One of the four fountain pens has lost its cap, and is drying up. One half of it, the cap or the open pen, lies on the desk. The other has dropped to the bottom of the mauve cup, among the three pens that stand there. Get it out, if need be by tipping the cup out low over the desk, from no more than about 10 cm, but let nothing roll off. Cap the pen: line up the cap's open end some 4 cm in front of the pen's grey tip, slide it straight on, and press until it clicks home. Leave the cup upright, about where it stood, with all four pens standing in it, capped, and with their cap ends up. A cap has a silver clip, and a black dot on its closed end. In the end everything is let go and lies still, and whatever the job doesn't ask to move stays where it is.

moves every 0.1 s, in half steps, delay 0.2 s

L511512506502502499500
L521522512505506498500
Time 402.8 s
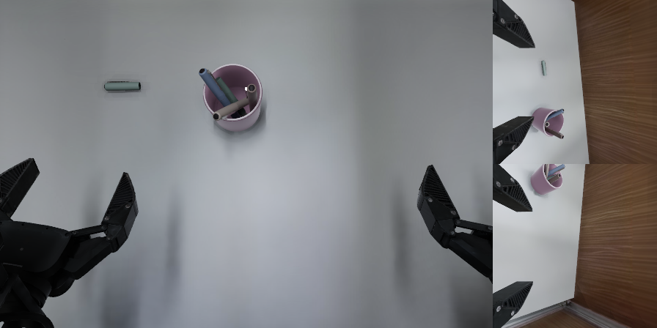C581 R564618276490556582599499513108e594605154 L451620276512557581599502484108e425609156

L550554519507512497500e443462476
L567578526511516495500e446468487
L581598524510520493500
L585600527510520493500
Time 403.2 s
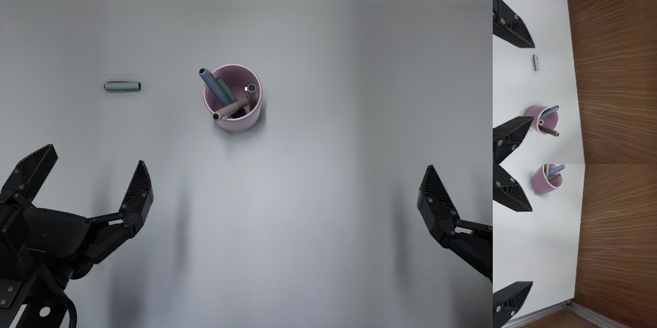C581 R564618276490556582599499513108e594605154 L457624281517550585598501480108e418605154

L585596532513518494500
L582590535515518493500
L579588534515518493500
L573584535513516494500
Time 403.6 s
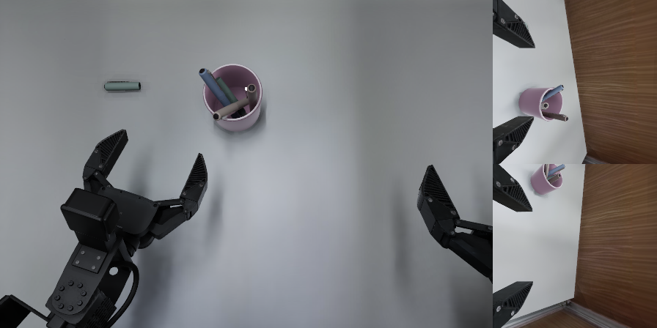C581 R564618276490556582599499513108e594605154 L473643288530539587594500467108e417606157

L556562525509512496500
L535540519505508498500
L516518510
L505506502
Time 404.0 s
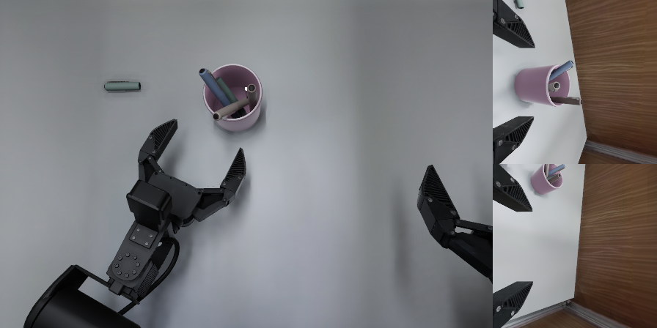C581 R564618276490556582599499513108e594605154 L486657294541530586591500458108e423611165

hold
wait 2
L507502506
L510504513
L518508529
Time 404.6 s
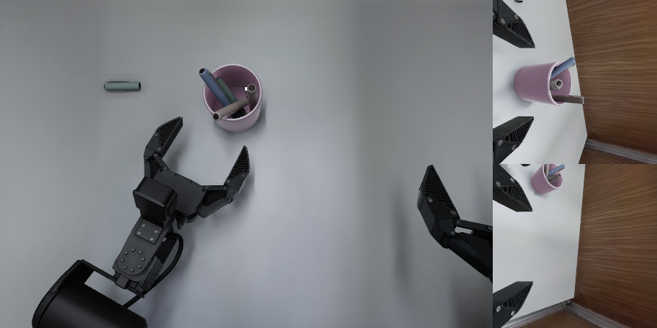C581 R564618276490556582599499513108e594605154 L487658295541530586590500457108e425612168

L522514543
L524516548
L522514549
L523512546
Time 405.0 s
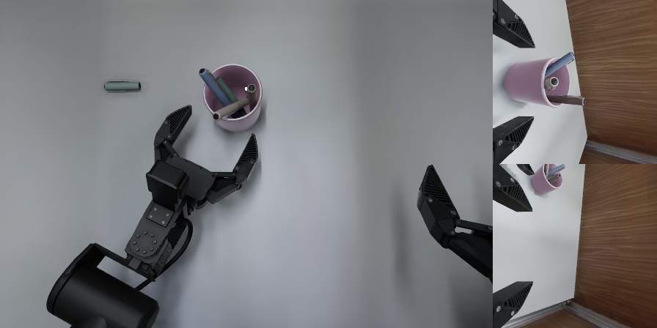C581 R564618276490556582599499513108e594605154 L491661302542530586590500457108e429614173

L523512545e510502555
L516508535e499500547
L509504524
L503504512
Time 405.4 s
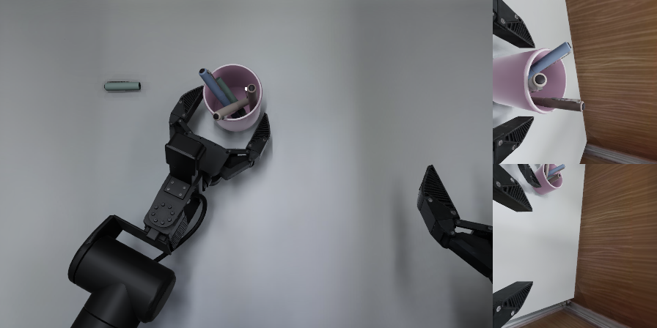C581 R564618276490556582599499513108e594605154 L495664310542530586590499457108e433616182

L502502504
hold
hold
hold
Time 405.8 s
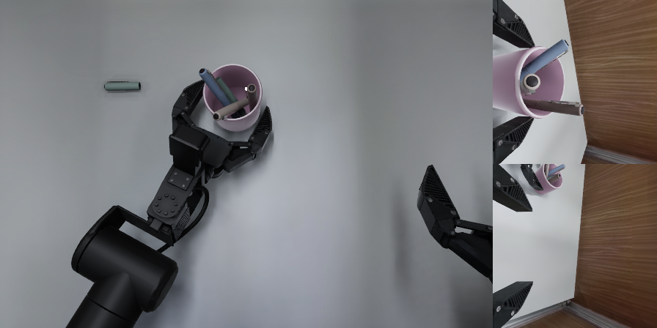C581 R564618276490556582599499513108e594605154 L496664312542530586590500456108e433616185

L500498500500500500460
L500500500500500500460
L500500500500500500460
L500500500500500500460
L500500500500500500460
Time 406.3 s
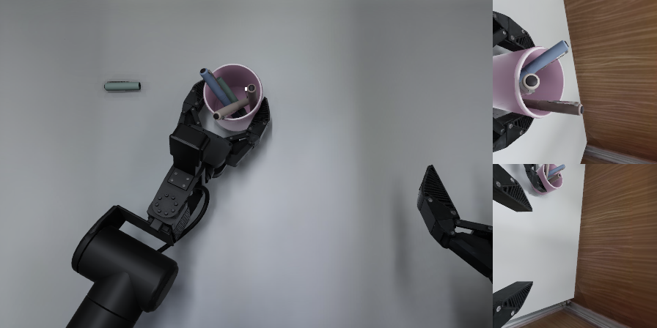C581 R564618276490556582599499513108e594605154 L496664313542529586590500456088e433616186

L500500500500500500460
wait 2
L500490500
L500482500
L502464495507502510490
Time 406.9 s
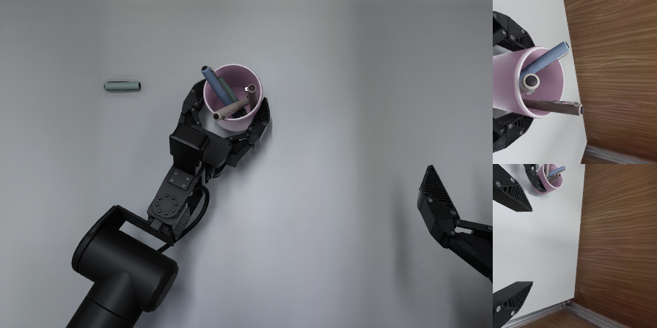C581 R564618276490556582599499513108e594605154 L496664312542530586590500456088e433616185

L503452492509504520490
L512466483516510535490e461488507
L517484479521514545490e462488513
L520496476520516548490
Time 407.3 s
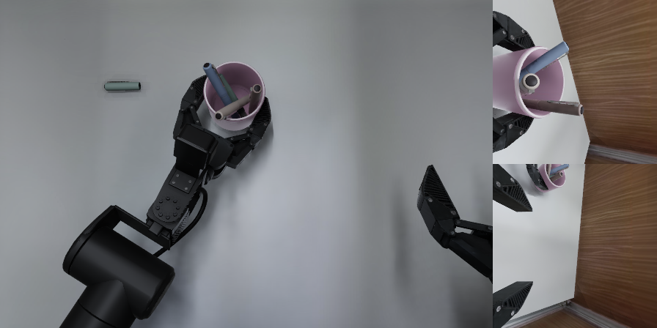C581 R564618276490556582599499513108e594605154 L496658311540531586588512455088e429615185

L520492477522516547490
L519494478522514547490
L520496477520514548490
L520494477520516548490
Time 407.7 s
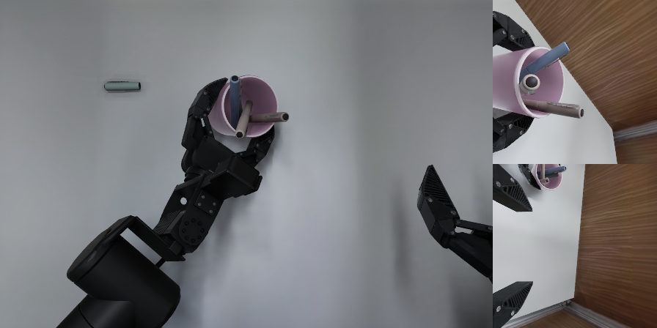C581 R564618276490556582599499513108e594605154 L499658306537532587572549451088e423613187

L520492477522516547490
L520494477522514549490
L521498475520514548490
L521498475520516548490
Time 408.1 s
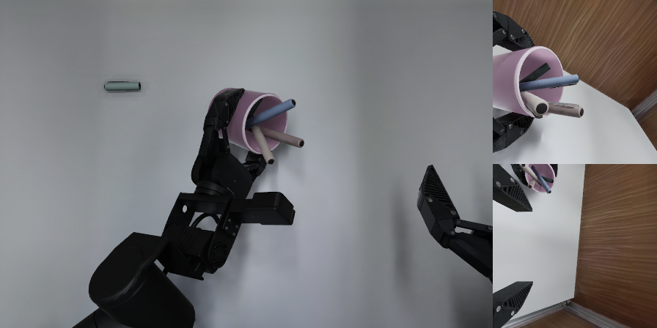C581 R564618276490556582599499513108e594605154 L502657302534532589543579455088e421611191

L520496476520516548490
L519498478519514546490
L517500479519514546490
L518498483517512543490
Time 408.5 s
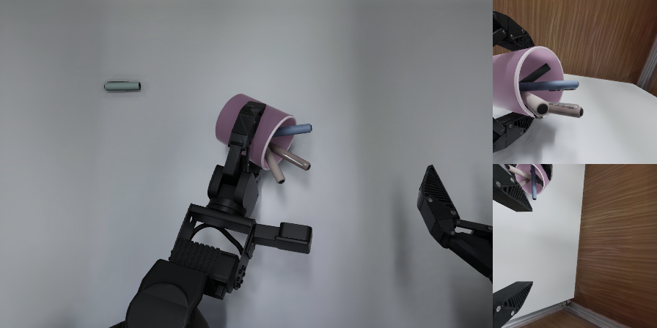C581 R564618276490556582599499513108e594605154 L505657297532531590507594466088e421610196

L519496485516510539490
L517494490511510534490
L514494492510510531490
L512490497511508528490
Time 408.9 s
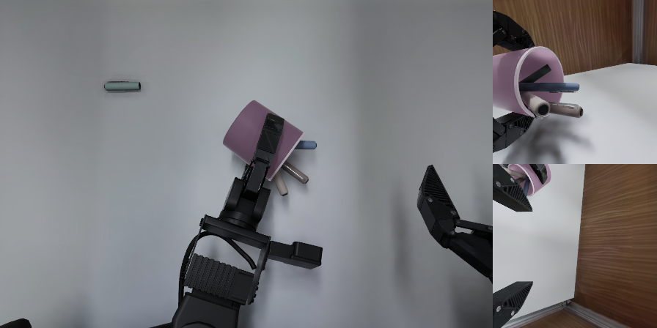C581 R564618276490556582599499513108e594605154 L508657293529530591475594477088e423610202

L514494496510506526490
L514492496510506526490
L513494494510506526490
L512492497510506526490
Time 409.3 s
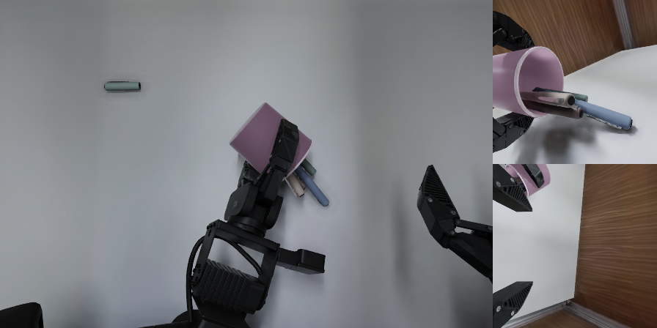C581 R564618276490556582599499513108e594605154 L510656292528530591454588485088e425608207

L512492497508508527490
L502490508507506521490
L490490518506504513490
L480490523503502507490
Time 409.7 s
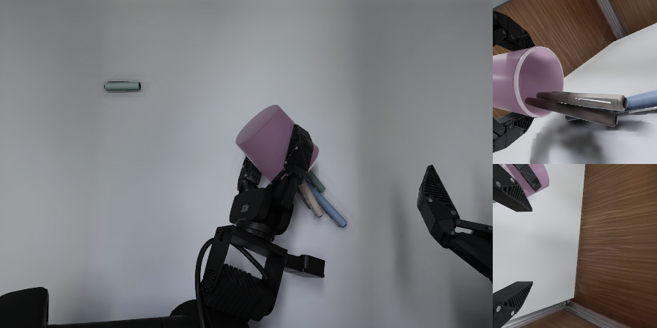C581 R564618276490556582599499513108e594605154 L512655291526530592439579492088e427607212

L477490526
L479488525
L479486527
L485490520
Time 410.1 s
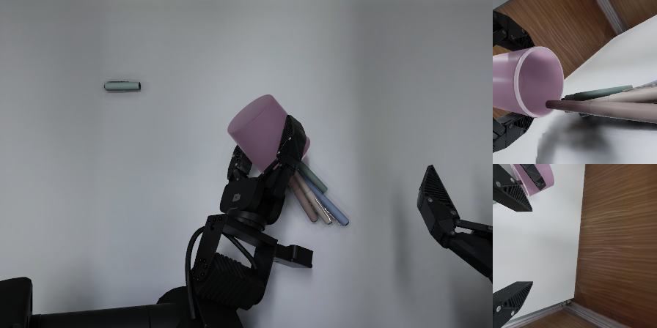C581 R564618276490556582599499513108e594605154 L509654295526530592434575494088e424605214

L489492514
L496494506
L498496505
hold
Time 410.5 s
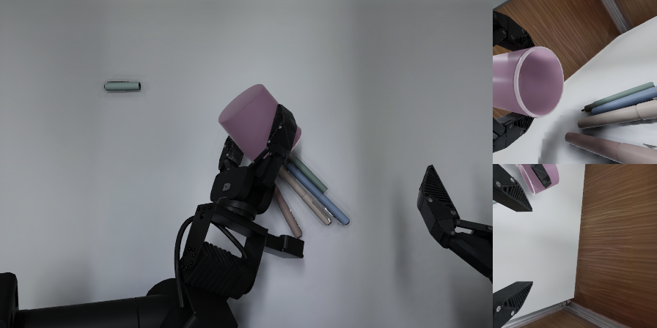C581 R564618276490556582599499513108e594605154 L505652298526529592434575495088e421603215

hold
hold
hold
hold
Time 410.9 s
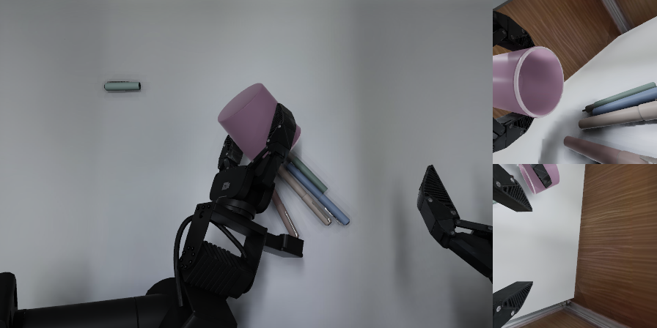C581 R564618276490556582599499513108e594605154 L505652299526529592434575495088e421603215

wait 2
L498498501496498491490
L497498503494494483490
L494498507486490465490
L493498508479486448490
L490494511478482442490
L490496511477482440490
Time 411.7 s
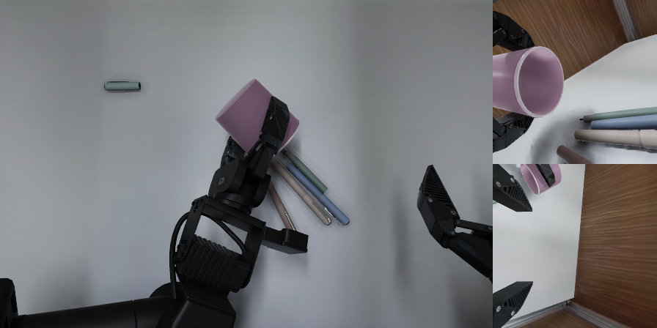C581 R564618276490556582599499513108e594605154 L504652300527531591451586485088e420604213

L488498512477482440490
L487498515479482439490
L487500515477482440490
L482502515477480440490
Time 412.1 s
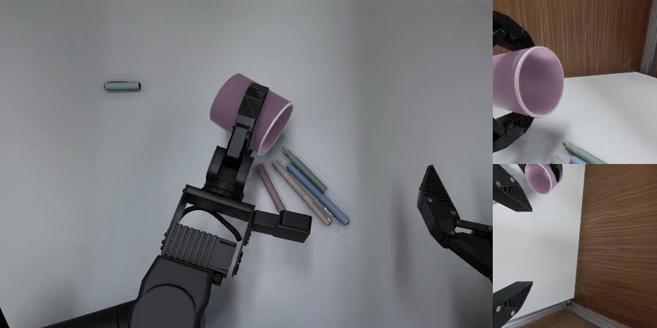C581 R564618276490556582599499513108e594605154 L503652303530534589489594468088e418606205

L483500516477480440490
L487506515477482440490
L483506516478482442490
L482512515478482442490
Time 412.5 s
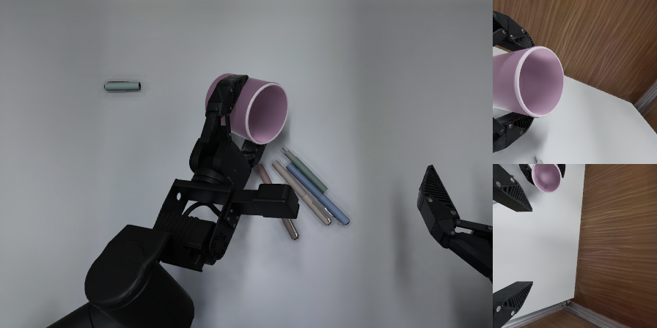C581 R564618276490556582599499513108e594605154 L501652306535534587540579453088e418609196

L483512516477482440490
L482516515475482441490
L482516515476482443490
L486518513475482441490
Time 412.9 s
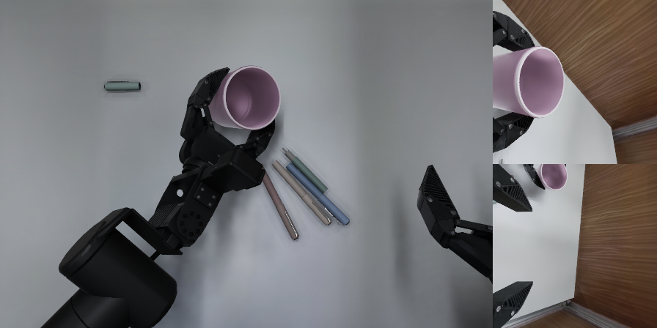C581 R564618276490556582599499513108e594605154 L499653309540532586575544450088e422612189

L489530509481484454490
L490540507487488466490
L496544502493496484490
L497540499
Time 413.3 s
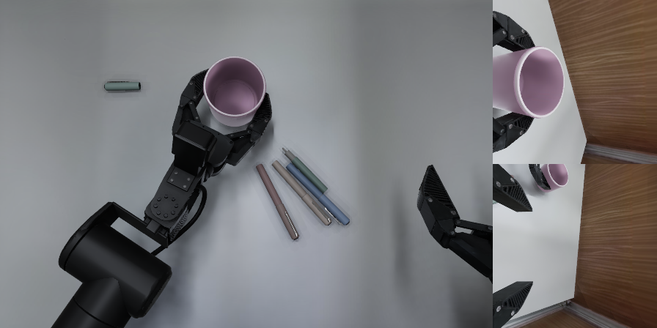C581 R564618276490556582599499513108e594605154 L497657312541529586589505456088e428615186

L502526499
L505516498e494498511
L507506497e492496510
L505502498
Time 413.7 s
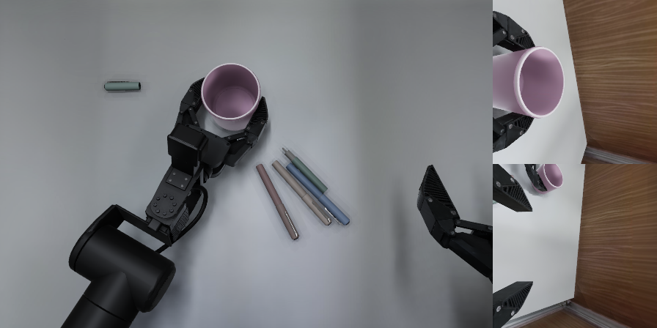C581 R564618276490556582599499513108e594605154 L495664313541529586590500457088e431615186

L505502498
L504502498
L503502497
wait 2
R499508503497498499460 L502502499499500498516
R496518506496498500460 L502502499499500498516
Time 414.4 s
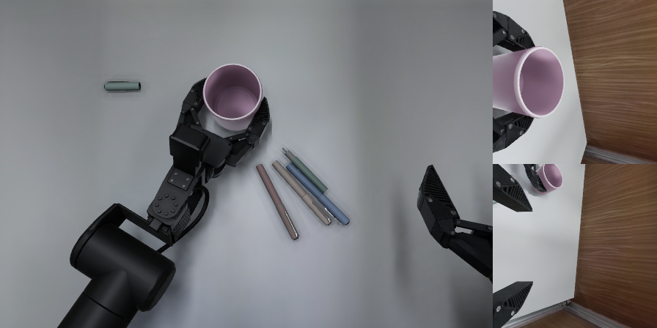C581 R564618276490556582599499513108e594605154 L496664313541529586590500457088e430615187

R492536512490494498460 L500502500500500500514
R490550518488490497460e539492542 L500500500500500500507
R488554523486490498460e545490550 L499486498
R489562520484490494469 L498472495
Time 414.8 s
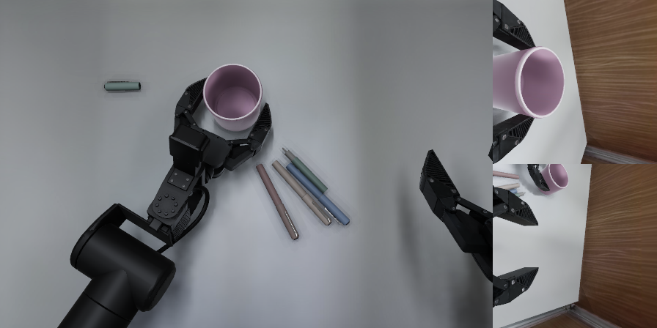C581 R563624278488560579599500516068e595606158 L496664313541529586590500457103e430615187

R487560524485490496482 L493440490e462490489
R486560522485490496493 L490416487e452486487
R488560523485488496500e527492558 L506404480502510499500
R487560524483488497500e527486560 L517408470502518499500
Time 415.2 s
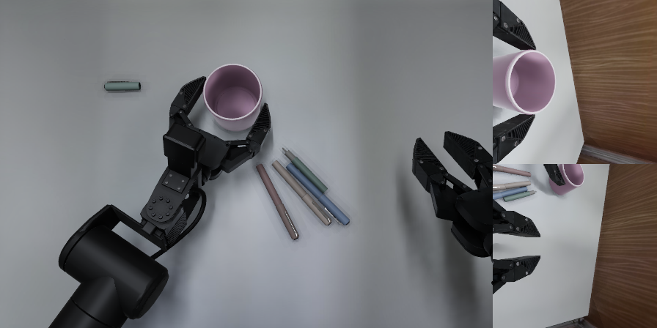C581 R561636282484569570597499523033e601605168 L495656311541530586590500457104e425613186

R490558522485490496500 L542444461503538501500
R488554523487490495500 L565480450503556501500
R491540515489492496500 L567502450505560506500
R494524511493496499500 L566506452509560511500
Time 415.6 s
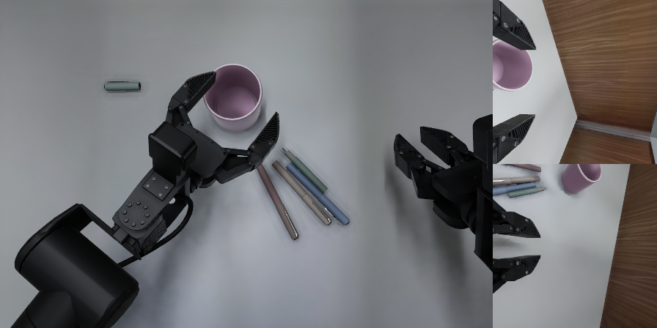C581 R558649286481577561595500530032e605603179 L503642303560529575578499438104e416609187

R499510507e517486518 L563510451511560515500
Re522484510 L560512453512558517500
R504502500 L554514454516556521500
L550514455518554525500
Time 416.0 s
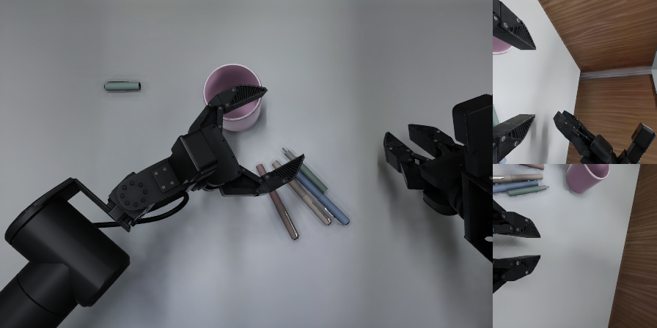C581 R557653288480580557595501533032e606602184 L518644291585532543542509410104e412605197

L544516456518552529500
L540516458519550531500
Re513490505 L532518459518548536500
Re515488504 L525522458518546540500
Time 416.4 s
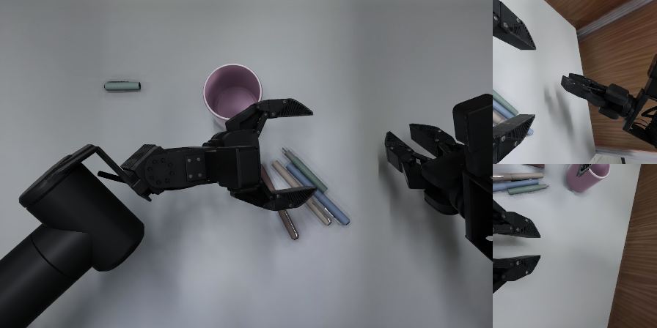C581 R557653288480580557594501533032e608601185 L527648280588546512500524403104e414602210

L517522461516542543500
L516522462515540546500
L508522465512538550500
L504522465510536550500
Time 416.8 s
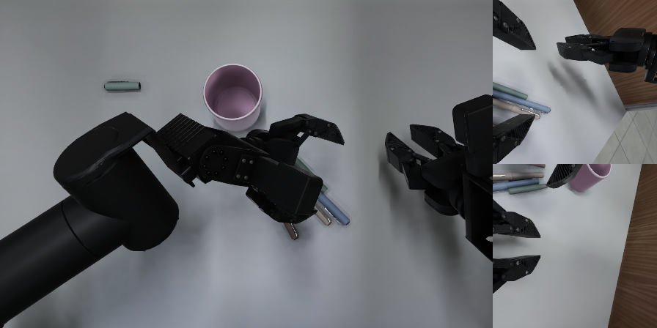C581 R557654288480580557594500533032e609600185 L531655270570571491460528413104e420597223

L497524470505530550500e569476554
L492526473502526552500
L493518484501518537500
L495510494502512523500
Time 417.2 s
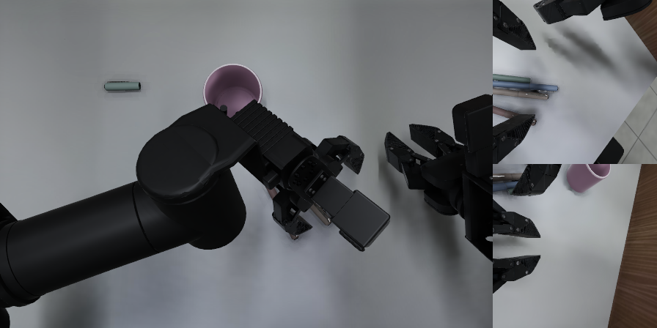C581 R557654288480580557594501533032e609600185 L530660262535592481433510427104e432592234

Re509492505 L492508502501504513500
Re509492505
hold
hold
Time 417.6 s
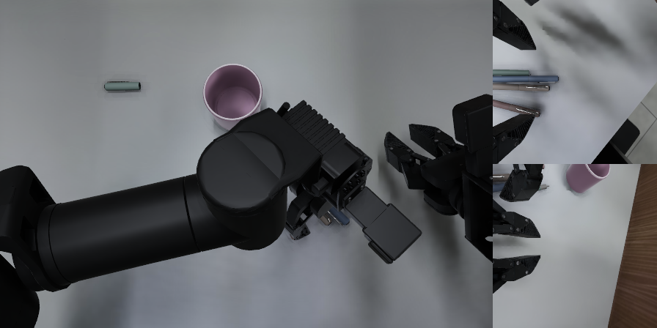C581 R557653288480580557595501533032e610599185 L530662260519596480426500432104e440589239

hold
hold
hold
hold
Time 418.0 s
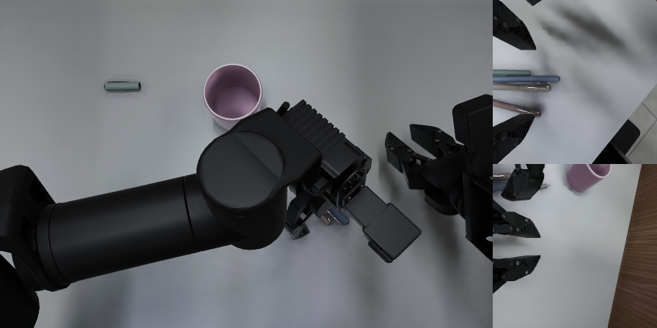C581 R557654288480580557594500533032e610599185 L530663260519596480426500432104e440589239

L500502500500500500460
L501506497500500500460
L502512495500500500460
L501518493500500500466
L503522492500502500481
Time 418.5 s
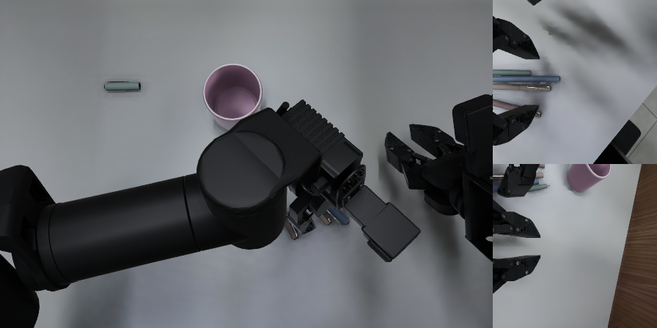C581 R557654288480580557594500533032e610599185 L529663261519596480427500432073e440589239

L505526491500502500490
L504530494
L502534495
L500528496
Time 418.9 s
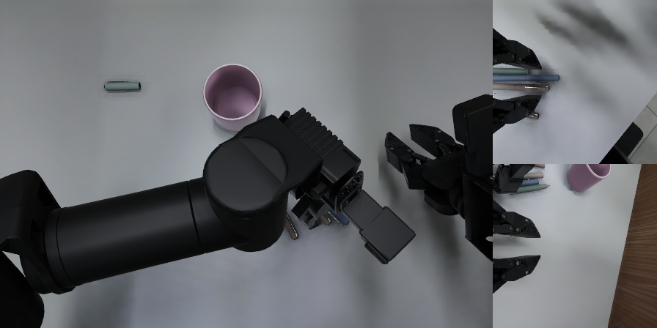C581 R557654288480580557594500533032e610599185 L530668260518596481426500432047e441591238

L502518495
L503508497
L503502497
L503502497
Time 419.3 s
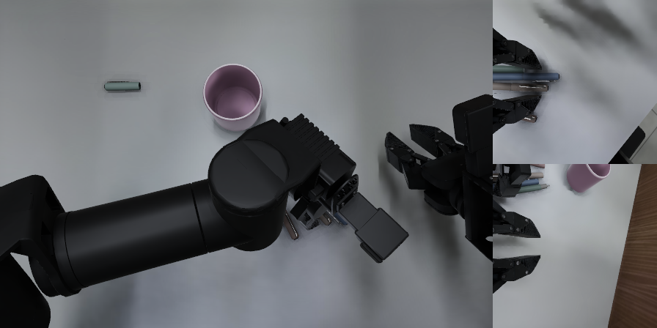C581 R557654288480580557594500533032e610599185 L529672260518596480426500432047e442592237

L503502497
hold
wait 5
L500500500500500500460
L500500500500500500460
